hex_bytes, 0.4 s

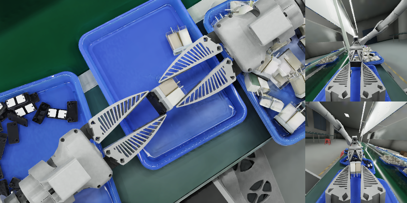R 39 612 146, -81 24 -54, -58 -21 78, 42. L -5 608 111, 76 13 63, 60 24 -77, 40. Camera 767, 0 98 20, 100 0 0

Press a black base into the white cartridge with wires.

800800800800800800BCE7EF7FA845802800805FFF
